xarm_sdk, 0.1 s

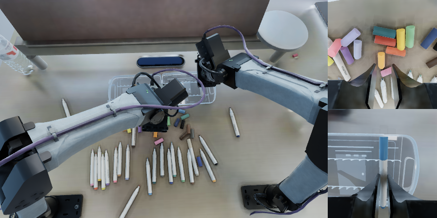R 413 -165 42, 53 4 -85, 4 -100 -2, 11. L 236 15 36, 19 -6 -98, -11 -99 4, 25. Camera 80 4 646, 35 -3 -94, -5 -100 1
right.set_servo_cartesian([413.1, -165.4, 42.4, -178.7, -32.1, 1.4])
right.set_gripper_position(105)
left.set_servo_cartesian([236.0, 14.9, 35.9, 177.9, -11.2, -6.1])
left.set_gripper_position(244)

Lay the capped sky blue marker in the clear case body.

right.set_servo_cartesian([409.3, -171.8, 22.6, -180.3, -29.6, 1.7])
right.set_gripper_position(0)
left.set_servo_cartesian([234.3, 19.4, 16.3, 180.0, -9.5, -7.0])
left.set_gripper_position(235)
